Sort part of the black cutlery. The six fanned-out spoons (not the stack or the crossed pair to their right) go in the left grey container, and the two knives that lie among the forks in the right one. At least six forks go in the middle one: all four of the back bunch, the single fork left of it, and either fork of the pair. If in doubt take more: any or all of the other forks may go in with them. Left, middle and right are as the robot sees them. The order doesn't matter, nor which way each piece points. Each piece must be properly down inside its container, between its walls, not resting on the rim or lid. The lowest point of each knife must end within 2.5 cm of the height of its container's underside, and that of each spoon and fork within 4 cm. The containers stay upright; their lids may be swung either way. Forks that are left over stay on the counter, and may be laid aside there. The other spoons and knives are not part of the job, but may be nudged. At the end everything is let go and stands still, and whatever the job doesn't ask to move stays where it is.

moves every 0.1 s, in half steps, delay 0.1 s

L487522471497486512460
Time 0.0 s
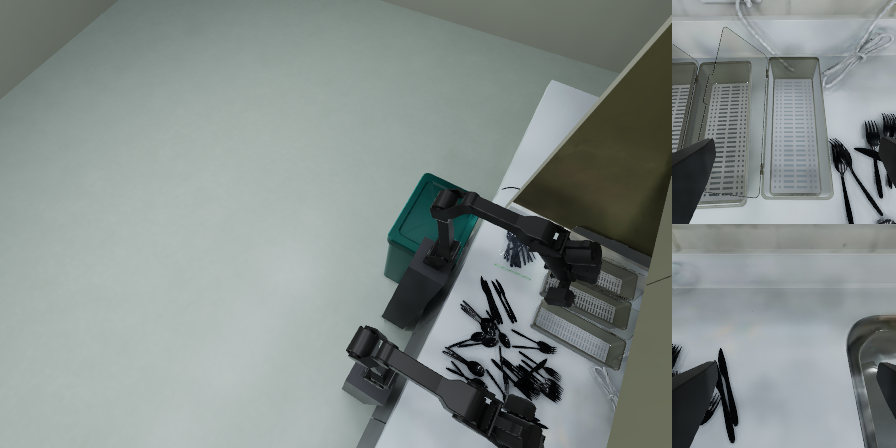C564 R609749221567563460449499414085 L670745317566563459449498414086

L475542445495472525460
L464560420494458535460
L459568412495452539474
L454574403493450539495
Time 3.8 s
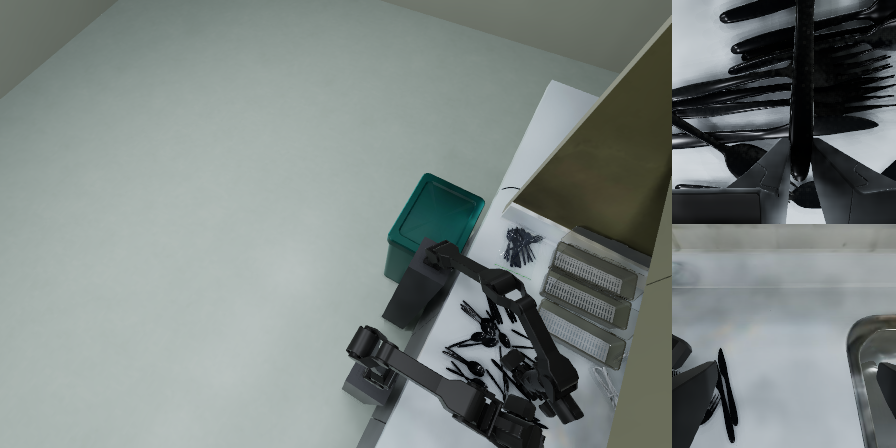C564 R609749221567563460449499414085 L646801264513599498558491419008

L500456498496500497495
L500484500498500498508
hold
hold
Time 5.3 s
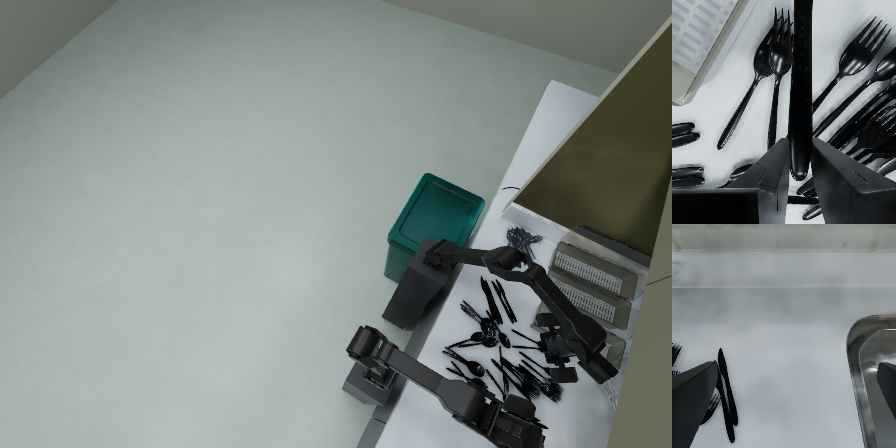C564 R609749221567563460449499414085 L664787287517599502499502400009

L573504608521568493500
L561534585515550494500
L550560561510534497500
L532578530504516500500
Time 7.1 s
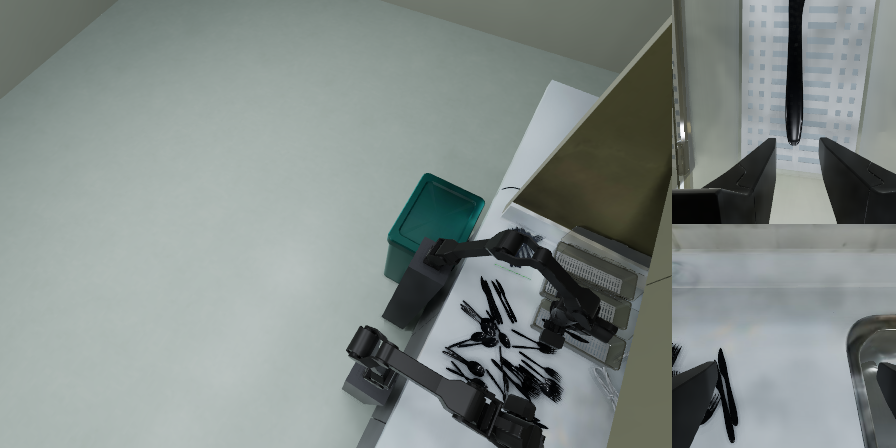C564 R609749221567563460449499414085 L679800307521598504455514412022

L452434453497512504494
L434464423495520507494
L420494401495524511500
L419506399495524511500
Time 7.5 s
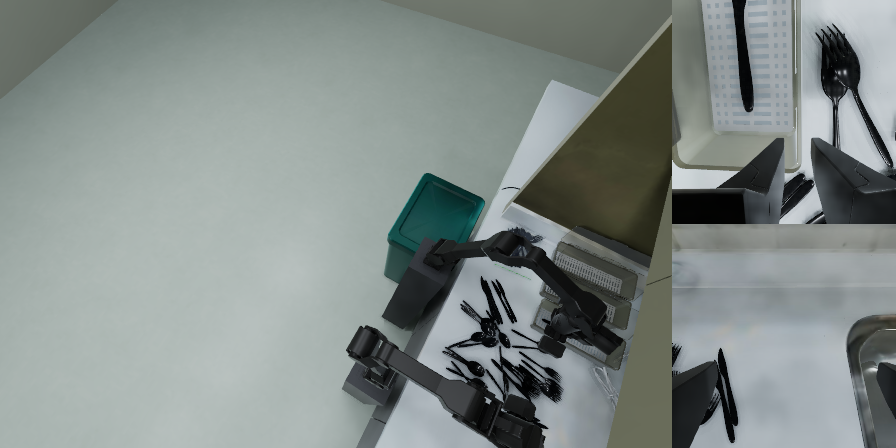C564 R609749221567563460449499414085 L669788295518598501446511416016

L421512399495524511500
L421510397495526511500
L425514398495526509500
L426520402495524509500
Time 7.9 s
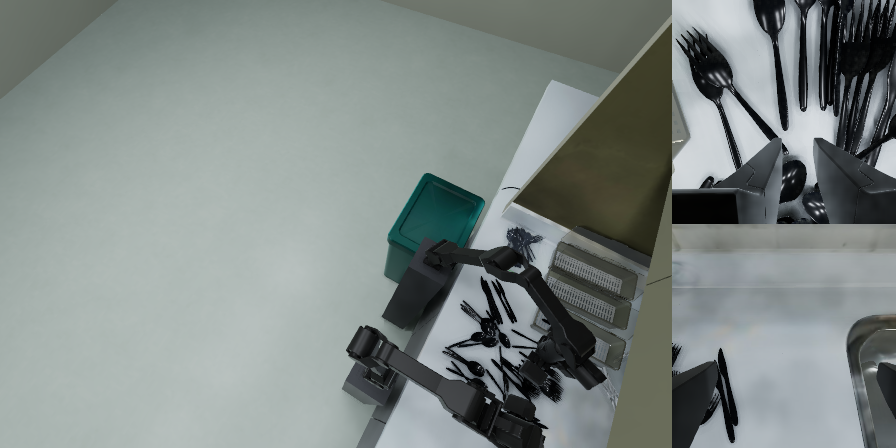C564 R609749221567563460449499414085 L653791275511599495432504427016

L442536422495518509500
L461550444497514506500
L487554471498506502500
L499546488
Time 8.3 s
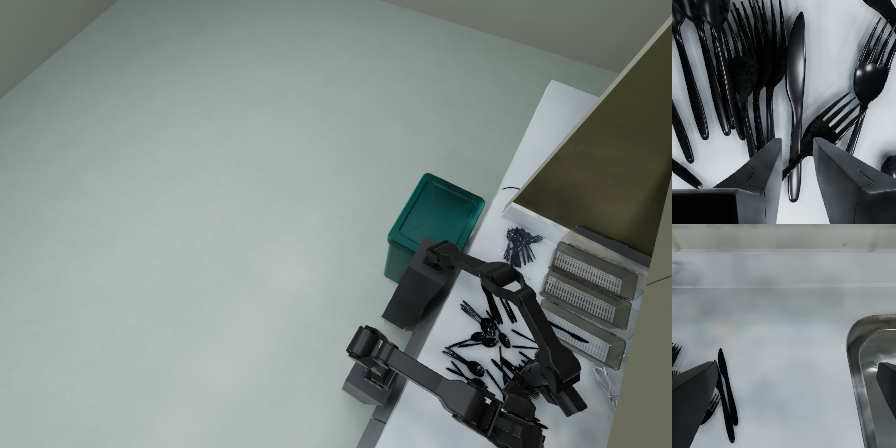C564 R609749221567563460449499414085 L642799261505599492424499435016

L502532498
L500522500
L500510500
L500504498
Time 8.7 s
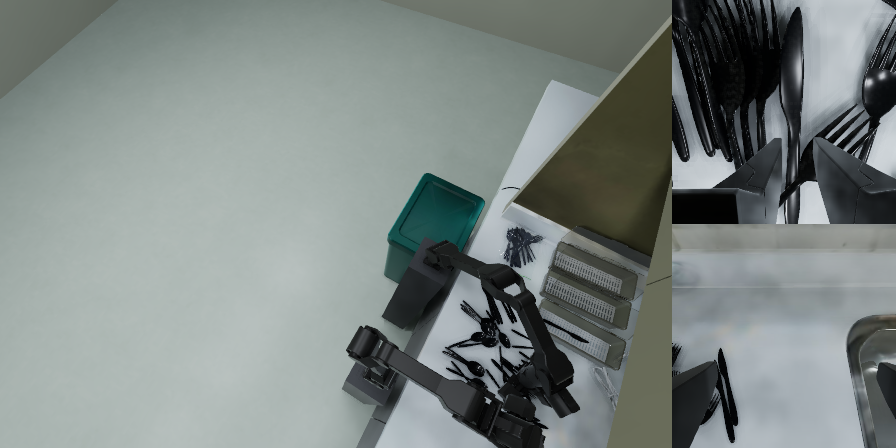C564 R609749221567563460449499414085 L642805260505599491424499435016

hold
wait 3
L504516498
L508534497500502500500
L506536497
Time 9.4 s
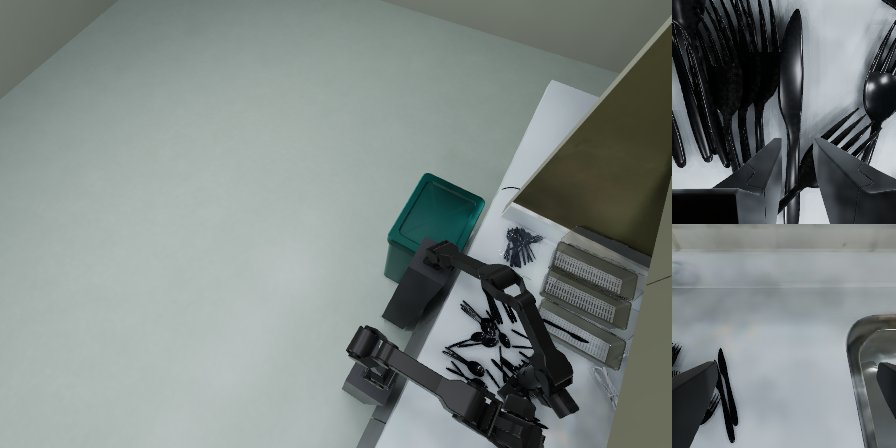C564 R609749221567563460449499414085 L643807260506599491424498435016

L502528500
L500518500
L500516500
L500510500502500502495
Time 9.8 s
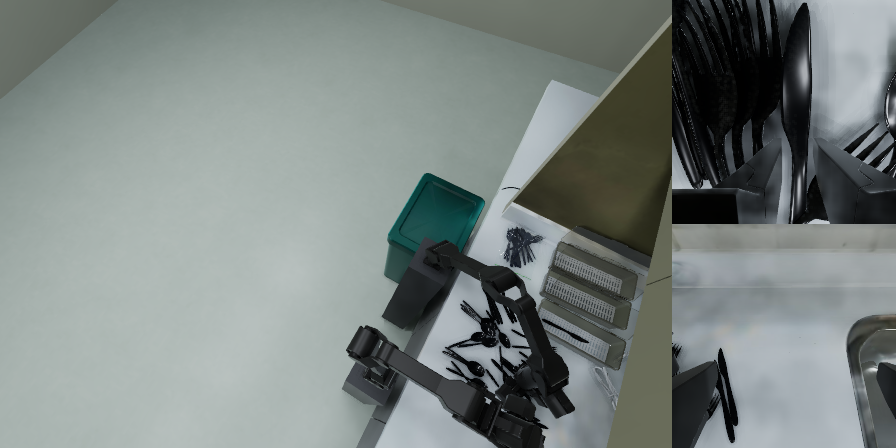C564 R609749221567563460449499414085 L643812260506599491423499436016

L500506500502500502495
L500504500500500500495
L498504502500500500495
L504486498486500488495
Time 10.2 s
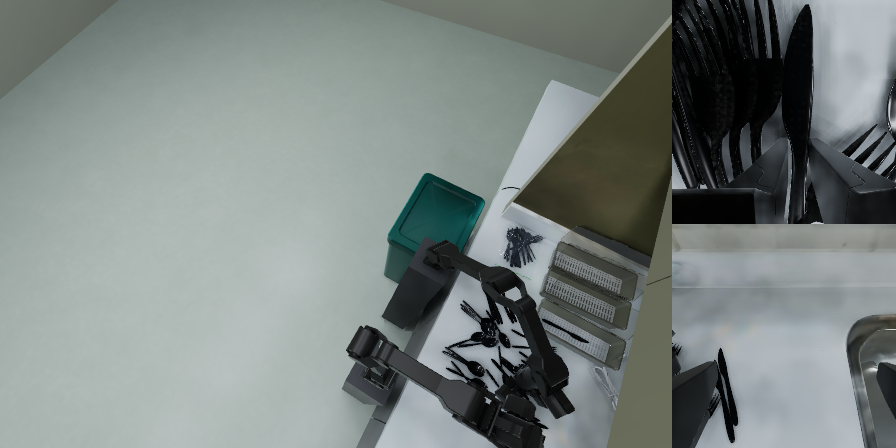C564 R609749221567563460449499414085 L643812260505599491423498436010

L509470489471500475495
L518464480466500472495
L523466473469500476495
L528476468480500484508
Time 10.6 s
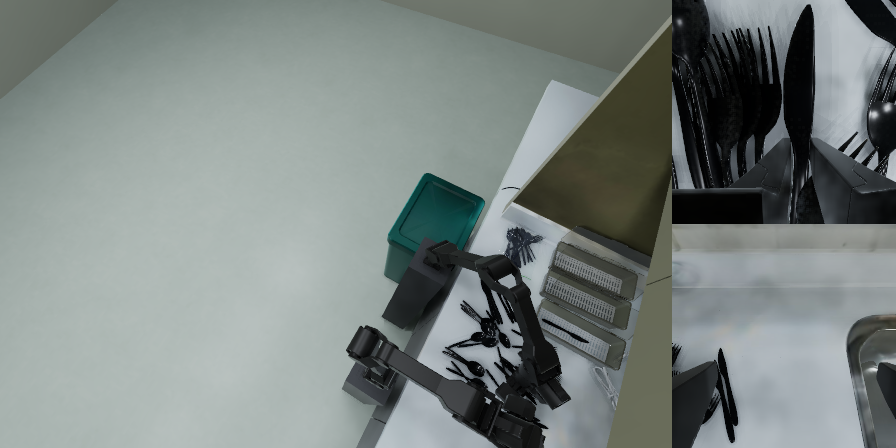C564 R609749221567563460449499414085 L645806257519595474423498437008

L532484462489500491500
L530472464502500502500
L525460471513500510500
L518448480520500516500
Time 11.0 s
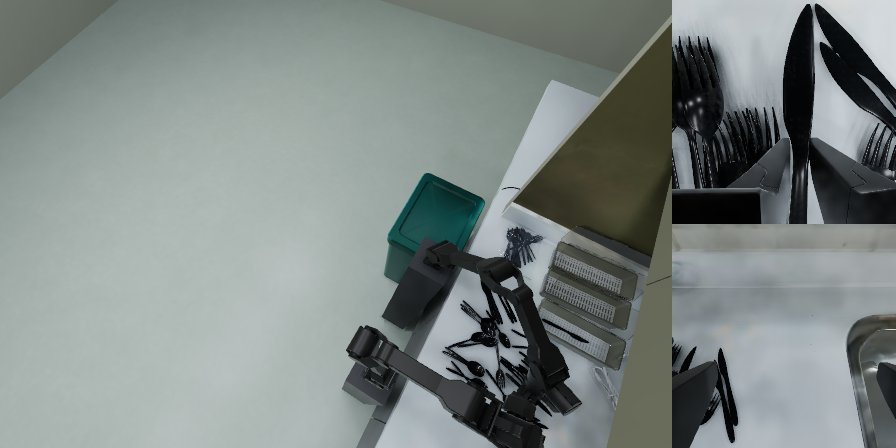C564 R609749221567563460449499414085 L651801250523592469423498436008

L511452489520500518500
L505472495511500511500
L502492500
hold
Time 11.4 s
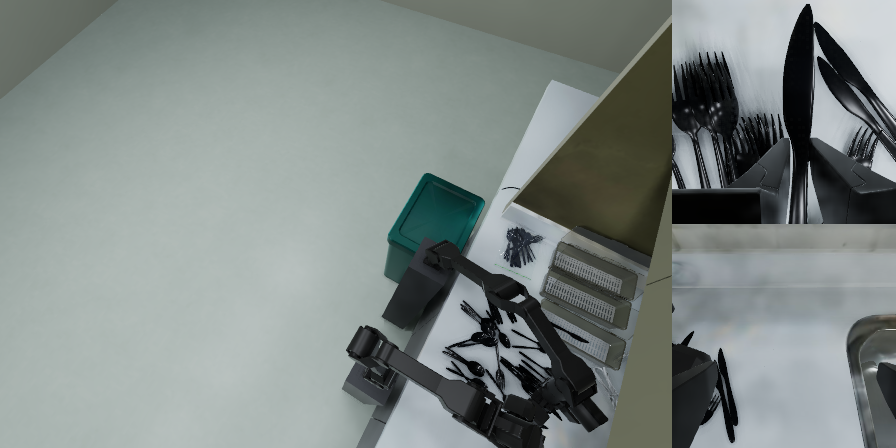C564 R609749221567563460449499414085 L654794247514597479423498436008

hold
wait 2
L524490531504492498500
L550476565503482496500
L576468594505474493500
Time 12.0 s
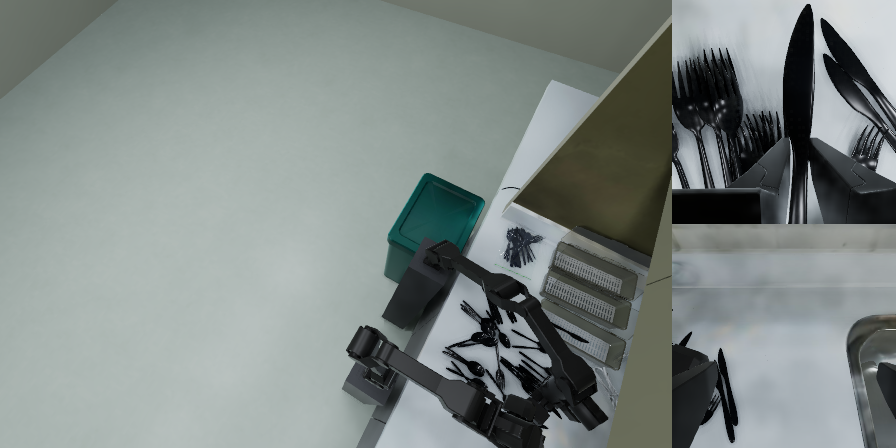C564 R609749221567563460449499414085 L656793251515597481425499434008

L585466603507472493500
L585472607507472493500
L585480609507472493500
L585494607509474495500
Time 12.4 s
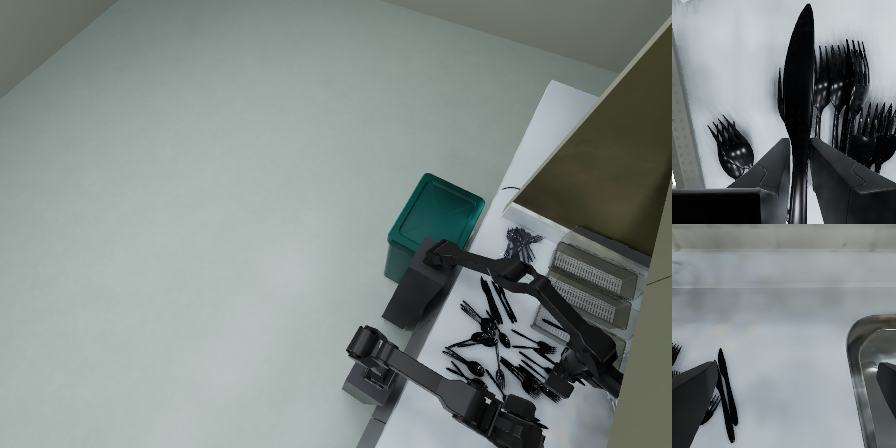C564 R609749221567563460449499414085 L673787271523597489439505421008

L585500605510474497500
L573522592510478499500
L566542579510482501500
L543566543509492505500
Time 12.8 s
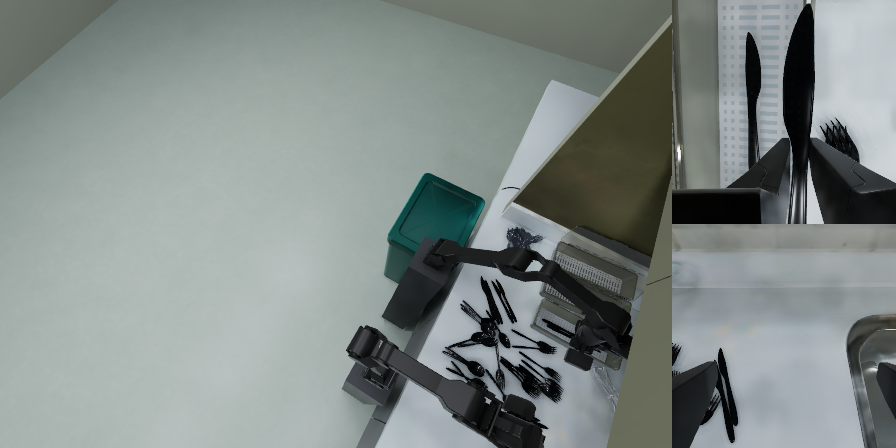C564 R609749221567563460449499414085 L689789291526597499453512412008

L526578519507498505500
L513572505505500505500
L511564505505500505500
L508532503502500504514
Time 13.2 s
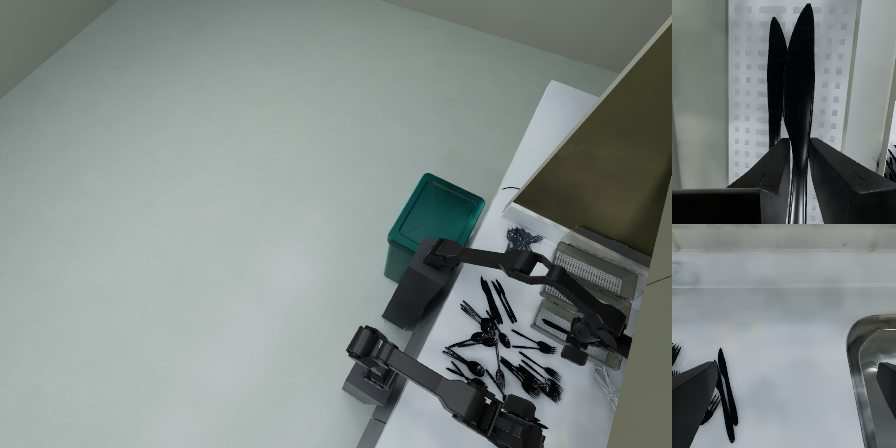C564 R609749221567563460449499414085 L694803295522597504455514412008

L502512500500500502514
L500500500500500500507
hold
hold
